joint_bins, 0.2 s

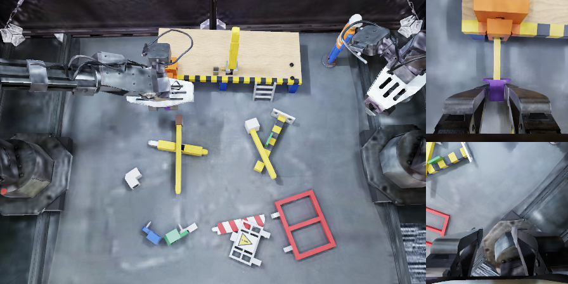R joints -33 -37 37 0 89 19, 87 -325 212, 0 0 -100, 63 -78 0, 39. L joints 20 11 26 20 46 -83, 173 126 49, 28 -3 -96, -2 -100 3, 17. Camera -177 20 787, 31 -1 -95, -3 -100 0

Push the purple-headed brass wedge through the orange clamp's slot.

128 128 128 128 128 128 161 131 129 126 128 128 132 0
